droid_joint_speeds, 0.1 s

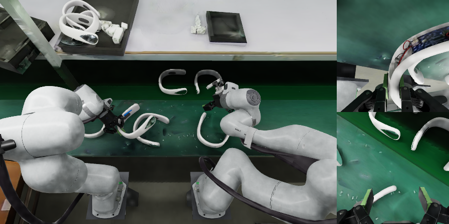R joints -125 47 98 -161 -59 159 -11, 440 -285 180, 43 32 -85, 61 -80 1, 88. L joints -4 -4 11 -157 -29 125 -8, 291 226 92, -31 -44 -84, 65 -75 15, 20. Camera -102 -48 1116, 46 0 -89, 0 -100 0

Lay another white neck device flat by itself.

[0.00, 0.00, 0.00, 0.00, 0.00, 0.00, 0.00, 0.00, 0.01, -0.01, -0.02, 0.00, 0.00, 0.00, 0.00, 1.00]
